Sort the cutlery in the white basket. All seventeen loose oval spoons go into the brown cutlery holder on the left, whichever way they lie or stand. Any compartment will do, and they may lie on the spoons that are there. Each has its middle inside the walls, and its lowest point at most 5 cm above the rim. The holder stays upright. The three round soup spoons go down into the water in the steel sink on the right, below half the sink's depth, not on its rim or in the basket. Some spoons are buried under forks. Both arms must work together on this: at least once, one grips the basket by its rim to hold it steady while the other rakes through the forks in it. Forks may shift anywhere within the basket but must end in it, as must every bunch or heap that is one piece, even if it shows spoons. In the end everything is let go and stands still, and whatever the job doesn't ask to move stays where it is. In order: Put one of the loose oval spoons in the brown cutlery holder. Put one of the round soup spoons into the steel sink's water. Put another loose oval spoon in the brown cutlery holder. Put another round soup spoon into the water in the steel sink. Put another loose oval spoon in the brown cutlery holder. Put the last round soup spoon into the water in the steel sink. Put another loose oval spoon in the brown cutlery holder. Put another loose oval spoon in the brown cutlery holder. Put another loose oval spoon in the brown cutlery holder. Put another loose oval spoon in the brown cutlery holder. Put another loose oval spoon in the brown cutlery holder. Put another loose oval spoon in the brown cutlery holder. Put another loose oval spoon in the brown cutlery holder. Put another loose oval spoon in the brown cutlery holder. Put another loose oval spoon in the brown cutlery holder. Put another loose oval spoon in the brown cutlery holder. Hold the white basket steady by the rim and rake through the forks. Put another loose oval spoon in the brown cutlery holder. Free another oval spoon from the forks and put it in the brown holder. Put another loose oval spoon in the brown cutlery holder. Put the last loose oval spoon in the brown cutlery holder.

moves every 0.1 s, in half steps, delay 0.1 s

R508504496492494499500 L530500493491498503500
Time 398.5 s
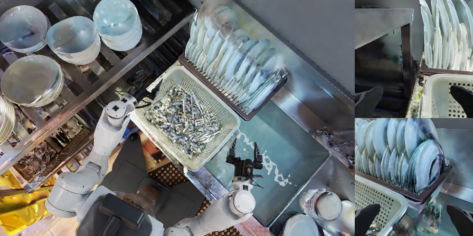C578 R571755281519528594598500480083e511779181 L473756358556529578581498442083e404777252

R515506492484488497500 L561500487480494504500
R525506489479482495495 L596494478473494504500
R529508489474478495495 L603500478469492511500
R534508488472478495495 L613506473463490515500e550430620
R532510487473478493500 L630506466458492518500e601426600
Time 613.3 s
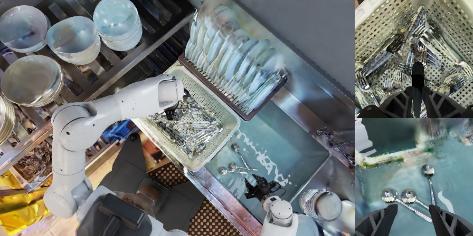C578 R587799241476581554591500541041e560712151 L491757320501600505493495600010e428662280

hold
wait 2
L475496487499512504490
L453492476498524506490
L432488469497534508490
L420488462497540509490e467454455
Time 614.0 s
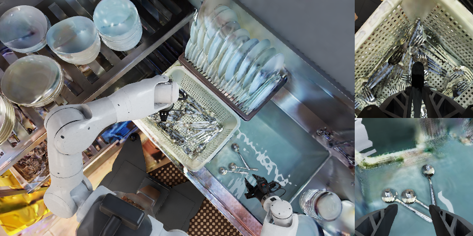C578 R587799241476581554591500541041e560712151 L483756316498600504510496599010e423657275

L415486459499542510490e462454449
L413484458501542511490
L414488456497540509490
L413490458496540511490
L400502458501538517490
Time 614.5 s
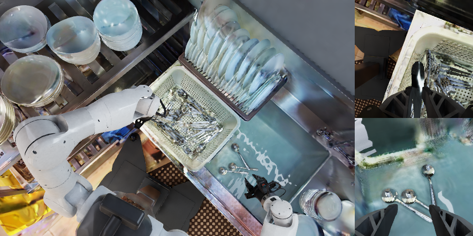C578 R587799241476581554591500541041e560712151 L461752306490599505547500588010e413648265

L392514457506536521490
L387536460508524526490
L387550466509514530490
L389562473512506534490
L393568479518500535490
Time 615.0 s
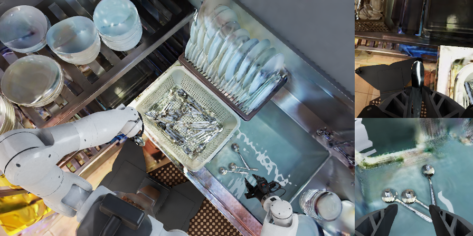C578 R587799241476581554591500541041e560712151 L433761299469593518562506578010e409645260

L393574479517496537490
L394576477516496535490
L396574477516496535490
L394572477517496537490e603572564
L394558475519496538490e609586558
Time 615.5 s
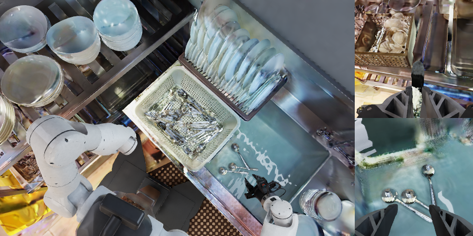C578 R587799241476581554591500540041e560712151 L409779295444577530557509582010e424654270

L393540474521498539490
L401520469521498539490
L407504464521496539490e618606495
L413482464523496537490e628600459
L422466469524498536490
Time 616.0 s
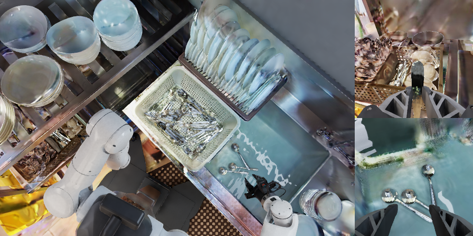C578 R587799241476581554591500540041e560712151 L381784287419542541548509587010e452682278

L423458466525500534490
L424452464526502534490
L418458479522508529490e517610506
L413472494516514520490e494618523
L416484505511516512490
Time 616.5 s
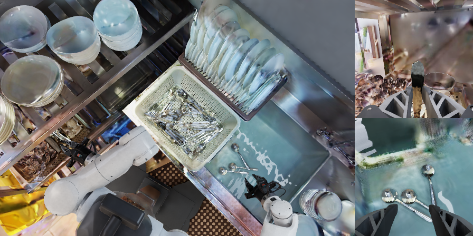C578 R587799241476581554591500540041e560712151 L360774282415510551551501586010e464707274

L427496517503520505490
L440508522496516499490e442560554
L449514521491510495490e428530571
L463524517489500488490
L475530513484496484490
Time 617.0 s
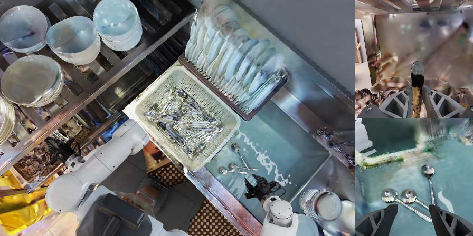C578 R587799241476581554591500540041e560712151 L346778287422516560561502579010e454722284

L480534516481494481490e451452545
L476536515479492480490e449448546
L478532516483494482490
L482528517487498483490
L484526516491502484490
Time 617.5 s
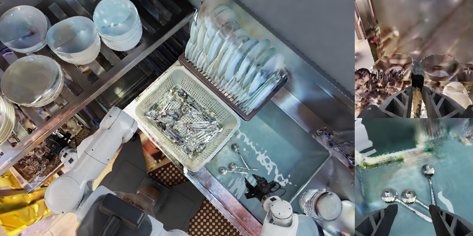C578 R587799241476581554591500540041e560712151 L342788292425540553559505580010e444714292

L485520512492506485490
L489518509494506487490
L487516506493502489490
L491516508495502490490
L491512508496500492490
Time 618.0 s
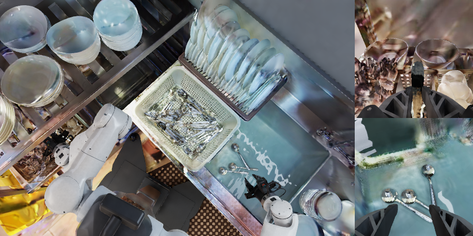C578 R587799241476581554591500540041e560712151 L339792294432552552563503578010e440714295

L494512506494500494490
L494510506496500494490
L494504504
hold
hold
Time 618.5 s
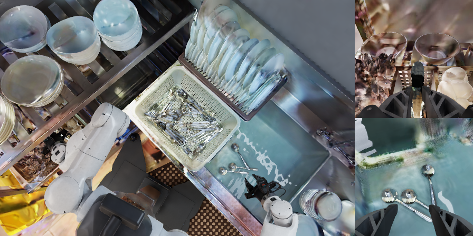C578 R587799241476581554591500540041e560712151 L338794295434556551563503578010e438714295

hold
L500502500500500500514
L500500500500500500513
L501500498500500500510
hold
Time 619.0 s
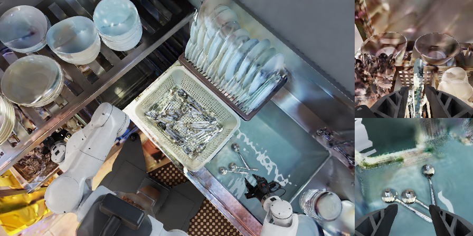C578 R587799241476581554591500540041e560712151 L338794295435556551563503578022e438714295

hold
hold
L521514475497494503500
L544528450496488507500
L583524454492486506500
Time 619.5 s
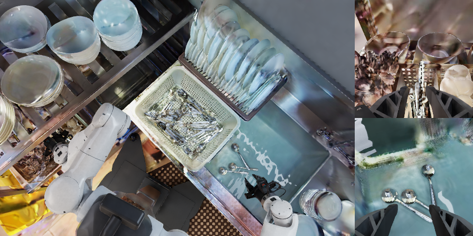C578 R587799241476581554591500540041e560712151 L342797291431554547559505581022e442710293

L608514467490486505500
L623494499494492500509
L624482514492494497509
L625472525495500496510e506374458
L626472528496506494505e485384463
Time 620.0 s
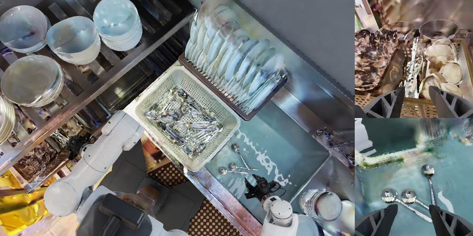C578 R587799241476581554591500540041e560712151 L371795288426556537552514584032e454690280

L623468524490510492506
L622462526488516492500
L616454524484522492500
L611450523477528494500e467410436
L599448521477532494500e452418444
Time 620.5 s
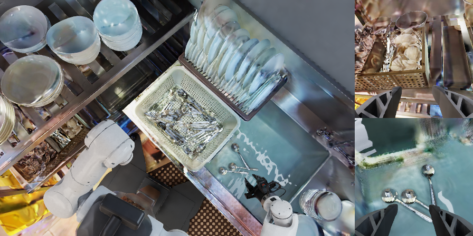C578 R587799241476581554591500540041e560712151 L398786293434565538563522574038e450666268

L589450517480534491500
L583450515480538489500
L578450512482538492500e438444454
L573454510482538490500e429452466
L575458510483538488500
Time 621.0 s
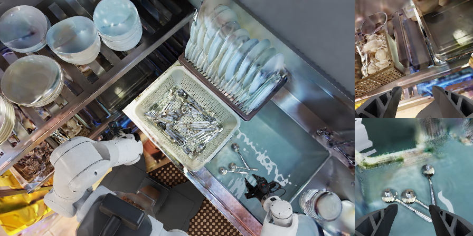C578 R587799241476581554591500540041e560712151 L421774297453577543585529543038e437649254

L568456510486536487500
L568458510485536482500
L570462511486536480500
L571466509487536481500
L577476505486536480500
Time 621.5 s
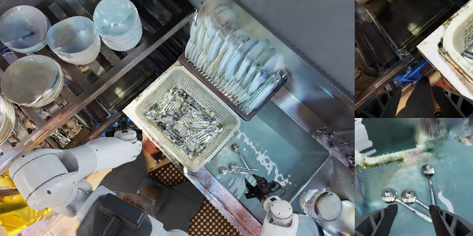C578 R587799241476581554591500540041e560712151 L441763298482589541598518503038e420641247

L580484502486536478500
L596494498486536480500
L608502492482534483500
L618516487484534486500
L623524487485532489500
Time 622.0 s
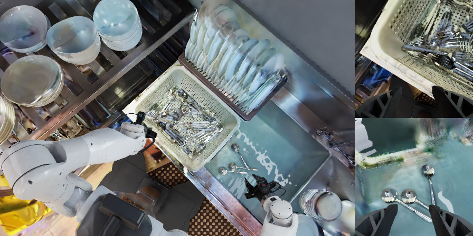C578 R587799241476581554591500540041e560712151 L467763297509595528595499470038e417643254

L622530482486530491500
L624530483486530491500
L623532480486530491500
L624532483486530491500
L622532482486530491500
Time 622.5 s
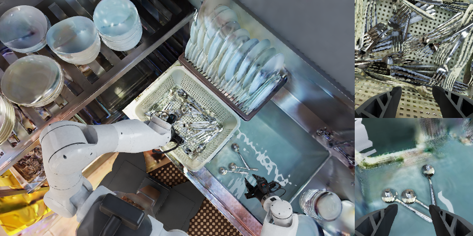C578 R587799241476581554591500540041e560712151 L498771291522597510583487446038e432654266

L624530483487530489500
L615528484489528490500
L608526486488524492500
L584520490492518493500e553552505
L565514495494514494500e543540498
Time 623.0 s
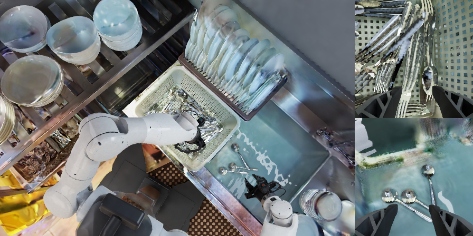C578 R587799241476581554591500540041e560712151 L526779286530595493567474430038e446667274

L532508500499508497500
L511502504
hold
hold
hold
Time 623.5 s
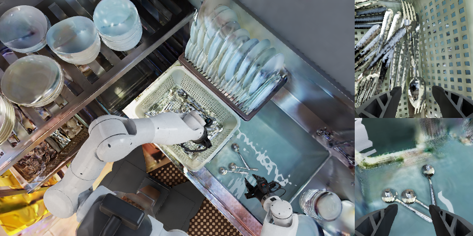C578 R587799241476581554591500540041e560712151 L530779286531595491564472428038e451672273

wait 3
L511516504500500500462
L525530508500500500462
L525540506499500502476
L522540503
L517544499
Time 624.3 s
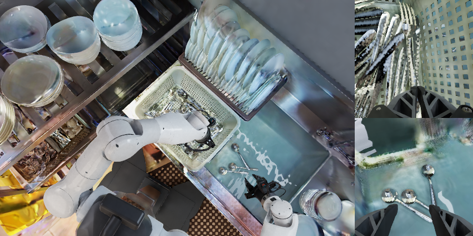C578 R587799241476581554591500540041e560712151 L534786287530595491564473428000e455678274

L516544497
L511536498
L509528497
L506516500
L504510499
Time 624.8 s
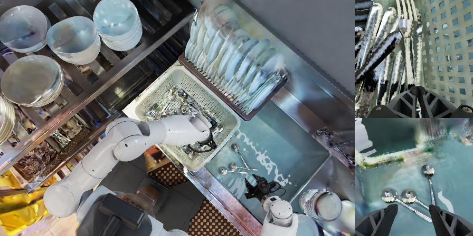C578 R587799241476581554591500540041e560712151 L537795287530595491564473428000e458684274

L494504494
L484502484e499480489
L478502478e498476489
L477502482
L475502479
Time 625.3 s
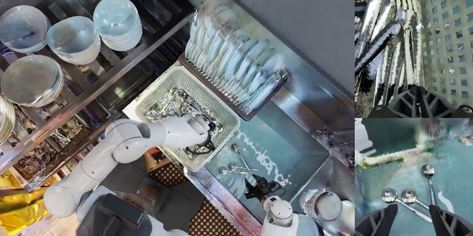C578 R587799241476581554591500540041e560712151 L534795284530595492564473428000e458682273

L476500477
L478502478
L478502478
L476502477
L475502475
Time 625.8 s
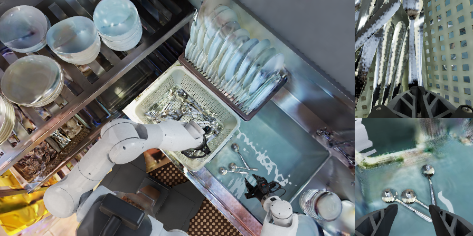C578 R587799241476581554591500540041e560712151 L529795280530595492564474428000e456678272

L484500484
L492496491
L490474499
L485454501
L480444504498498499523
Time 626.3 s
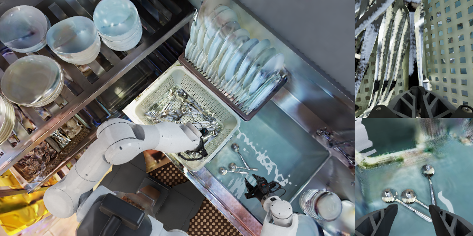C578 R587799241476581554591500540041e560712151 L526790279530595492564473428000e453673271

L477446499498500499523
L479452499500500500533
L482458498500500500519
L489478496498500499509
L494494498
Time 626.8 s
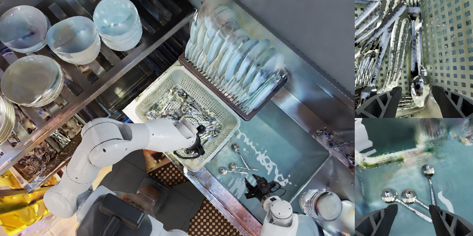C578 R587799241476581554591500540041e560712151 L522779279531595492564473428039e447665270

L497500495
hold
hold
hold
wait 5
L511518499500500500473
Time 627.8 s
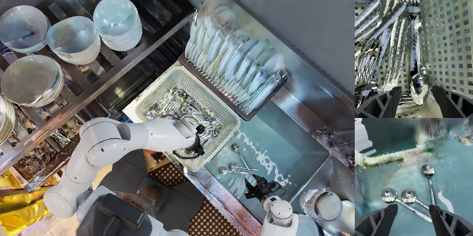C578 R587799241476581554591500540041e560712151 L521779279531595491564472428039e447665270

L523538499500498500473
L529546501502498501485
L530544504
L527546503
L523548501
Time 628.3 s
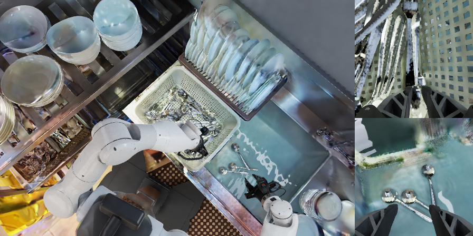C578 R587799241476581554591500540041e560712151 L527790278531595491565472429013e453672271

L516538501
L512526502
L508516503
L504514501
L501510498500500500487
